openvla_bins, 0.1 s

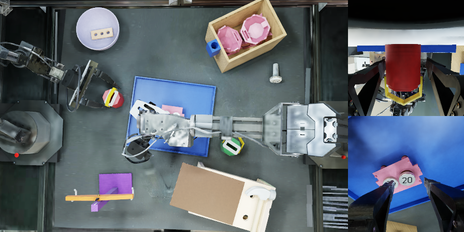R -31 0 796, 10 -5 99, -83 -55 5, 42. L -193 -60 833, 88 41 25, 41 -91 4, 60. Camera 853, -3 -7 -100

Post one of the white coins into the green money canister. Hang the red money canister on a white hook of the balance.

128 128 130 128 128 128 182 130 128 128 128 128 128 255
